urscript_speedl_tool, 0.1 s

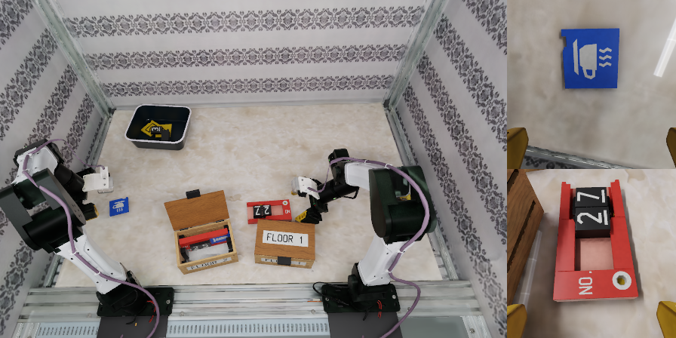R 110 848 433, -76 65 -5, -5 1 100, 82. L -509 812 442, 15 99 6, 26 1 -97, 90. Camera 893, -2 83 56, 100 3 0

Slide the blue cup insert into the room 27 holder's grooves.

speedl(in_tool([-0.007, -0.013, 0.005, 0.03, 0.01, 0.07]), a=5) # right
rq_move(30) # right
speedl(in_tool([-0.009, 0.000, 0.018, -0.04, 0.02, -0.06]), a=5) # left
rq_move(9) # left
